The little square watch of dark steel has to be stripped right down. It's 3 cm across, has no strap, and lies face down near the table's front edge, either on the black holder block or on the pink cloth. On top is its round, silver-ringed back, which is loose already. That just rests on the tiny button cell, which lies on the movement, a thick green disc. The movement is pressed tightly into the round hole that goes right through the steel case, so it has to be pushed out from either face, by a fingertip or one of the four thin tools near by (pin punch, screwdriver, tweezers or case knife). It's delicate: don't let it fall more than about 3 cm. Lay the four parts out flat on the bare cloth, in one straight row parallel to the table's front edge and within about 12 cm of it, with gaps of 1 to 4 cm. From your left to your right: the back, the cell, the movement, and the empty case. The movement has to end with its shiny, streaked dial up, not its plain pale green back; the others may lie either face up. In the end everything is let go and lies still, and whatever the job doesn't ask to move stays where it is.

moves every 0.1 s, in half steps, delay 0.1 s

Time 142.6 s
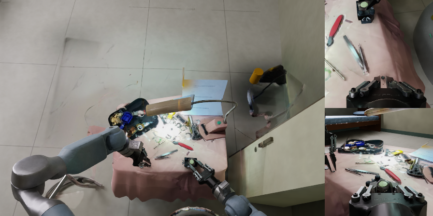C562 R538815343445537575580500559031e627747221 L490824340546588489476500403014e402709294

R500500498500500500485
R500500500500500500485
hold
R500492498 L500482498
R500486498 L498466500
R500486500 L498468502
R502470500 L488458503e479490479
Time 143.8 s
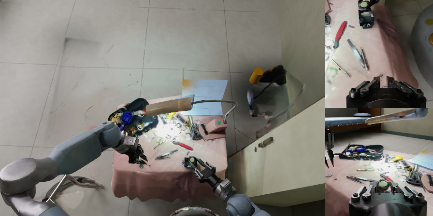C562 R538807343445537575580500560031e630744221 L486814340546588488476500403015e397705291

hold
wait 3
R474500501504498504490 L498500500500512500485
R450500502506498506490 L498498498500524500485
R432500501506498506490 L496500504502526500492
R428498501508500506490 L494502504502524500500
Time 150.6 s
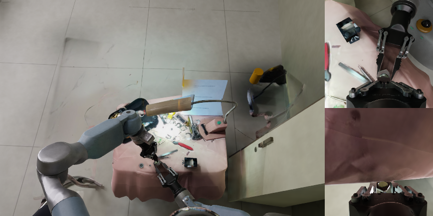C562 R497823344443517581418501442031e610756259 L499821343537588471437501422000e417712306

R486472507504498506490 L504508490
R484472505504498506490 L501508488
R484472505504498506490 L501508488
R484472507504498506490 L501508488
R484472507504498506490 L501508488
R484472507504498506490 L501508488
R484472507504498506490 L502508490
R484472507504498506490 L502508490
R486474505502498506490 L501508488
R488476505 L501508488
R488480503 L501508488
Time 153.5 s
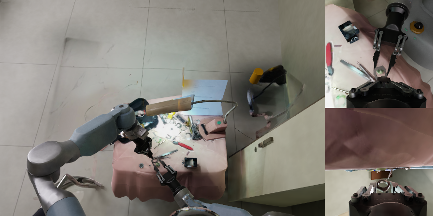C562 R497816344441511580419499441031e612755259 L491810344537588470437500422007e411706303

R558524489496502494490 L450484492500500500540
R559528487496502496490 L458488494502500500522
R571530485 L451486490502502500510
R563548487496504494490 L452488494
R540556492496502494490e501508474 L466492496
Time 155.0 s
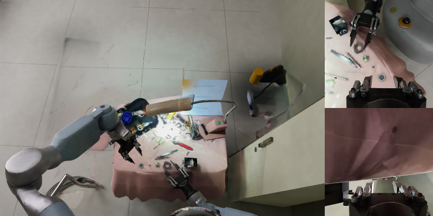C562 R509821342441511580419499441045e619752254 L476806341537588470437500423049e402702297

R531502481496502494500
R535490472496502494500
R531486473e533480470 Le502486506
R527488473e529484471 Le502484508
R525496481
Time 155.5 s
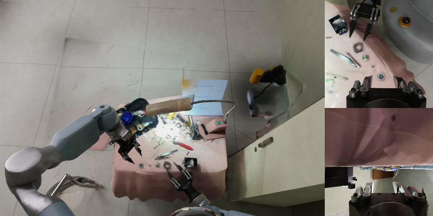C562 R513813337441512580419499441045e624749251 L476806341536588471437500423049e402701297

R523502487
R521506487 L504498502
R524508489498502494500 L504498502
R522510489498502494500
R522512489496502496500
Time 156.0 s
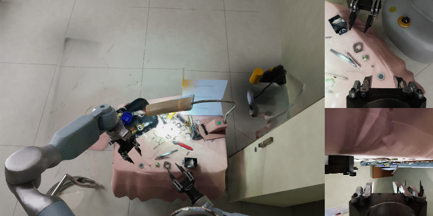C562 R514809335441511580419500441045e627746248 L476806341536588470436500423049e402700297

R522512489496502496500
R522514491496502494500
R520514491496504494500 Le502488506
R518518493496504496500 Le502488506
R516522493496502496500
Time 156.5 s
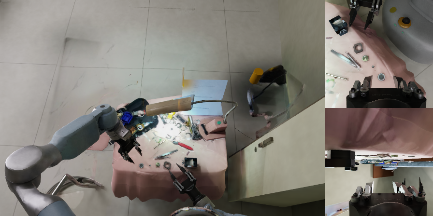C562 R515807334441511580419499441045e629745248 L476806341537588470436501423049e402699298

R518524497496502494500
R518524497496502494500
R518524497496502494500
R518522497496502496500
R518522497496502496500
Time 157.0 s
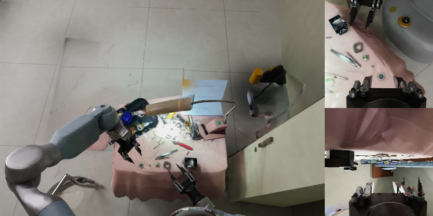C562 R515807333441511580420499441045e629745248 L476806341537588470436500423049e402699298

R518522499498504494500
R520524499498504494500
R518524497496502496500
R516524497496502496500
R518524497496502494500
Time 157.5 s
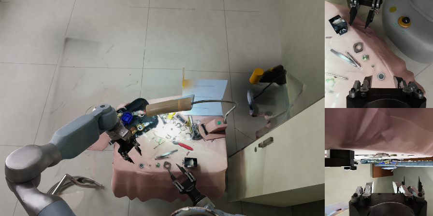C562 R515807334441511580419499441045e629745248 L476806341537588470436500423049e402699298

R518524497496502494500
R518524497496502494500
R518524499496504494500
R518524499496504494500
R516522497
R516522497
R516522497
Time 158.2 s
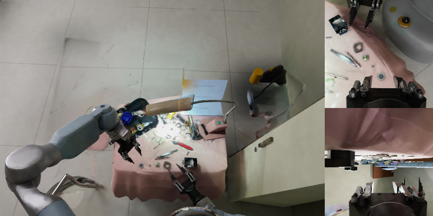C562 R515807334441512580419499441045e629745248 L476806341537588470436500423049e402699298

R516522497
R516522497
R518524497
R514520497
R510514498
R508510498
R508510498
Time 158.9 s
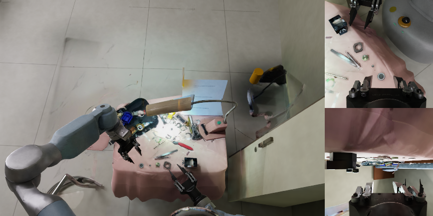C562 R517809334442513581419500442045e629745247 L476806341537588470436500423049e402699298

R508512498
R506510498
R506510498
R508510498
R506510498
R506510498
R506510498
R506510498
R506510498
R506508498
R504506500
R504504500
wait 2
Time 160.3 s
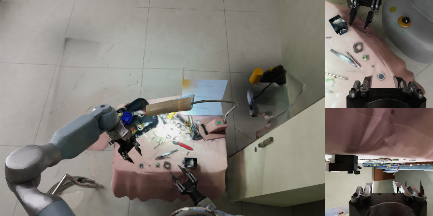C562 R517809333442514581419500442045e629745247 L476806341537588470436500423049e402699298

hold
hold
hold
hold
hold
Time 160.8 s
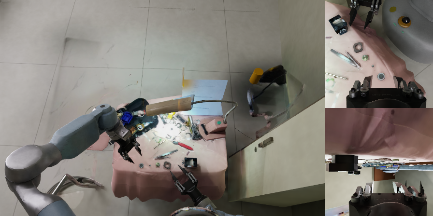C562 R517810333443514581419500442045e630745247 L476806341537588470436500423049e402699298

hold
hold
hold
hold
hold
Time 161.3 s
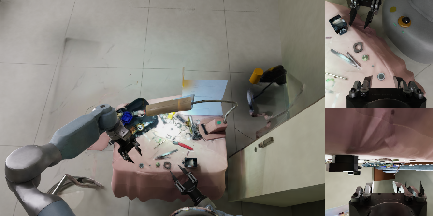C562 R517810333443514581419500442045e630745247 L476806341537588470436500423049e402699298

done
